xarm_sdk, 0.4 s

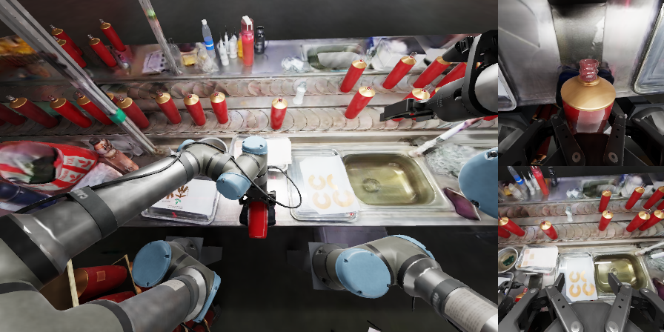R 368 -370 429, 49 0 -87, 0 -100 0, 87. L 194 -10 88, -38 -7 -92, 0 -100 7, 76. Camera 48 2 766, 45 4 -89, 4 -100 -3
right.set_servo_cartesian([367.7, -369.6, 429.5, -179.8, -29.1, 0.0])
right.set_gripper_position(849)
left.set_servo_cartesian([193.7, -9.8, 87.5, 175.7, 22.2, -1.4])
left.set_gripper_position(742)

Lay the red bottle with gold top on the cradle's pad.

left.set_servo_cartesian([193.8, -9.4, 83.1, 175.7, 22.1, -1.5])
left.set_gripper_position(364)
